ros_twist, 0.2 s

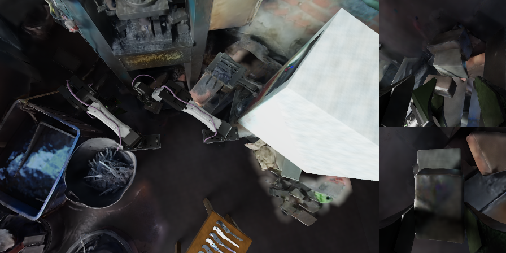R 342 213 236, 37 43 -82, 78 -62 3, 62. L 278 397 278, -12 -29 -95, 85 46 -25, 86. Camera -92 -2 1323, 18 -6 -98, -10 -99 4

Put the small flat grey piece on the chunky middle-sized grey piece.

right_twist: {linear: {x: 0.002, y: -0.001, z: -0.027}, angular: {x: 0.00, y: 0.00, z: 0.00}}
right_gripper: {position: 0.021}
left_twist: {linear: {x: 0.000, y: 0.000, z: 0.000}, angular: {x: 0.00, y: 0.00, z: 0.00}}
left_gripper: {position: 0.087}
